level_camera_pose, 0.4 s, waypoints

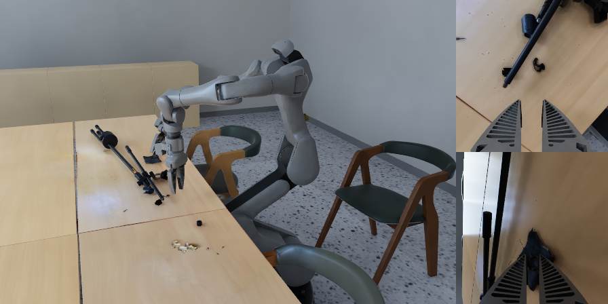R -414 793 2181, -43 71 -56, 44 70 56, 21. L -220 762 1631, 1 100 3, 50 -4 86, 41. Base. Camera 831, 0 34 94, 100 0 0
R396698795457571444544570556021 L445691658501600503550496586041 B500500500

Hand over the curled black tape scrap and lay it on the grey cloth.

R396698795457571444543570556022 L435692672501600502507498600042
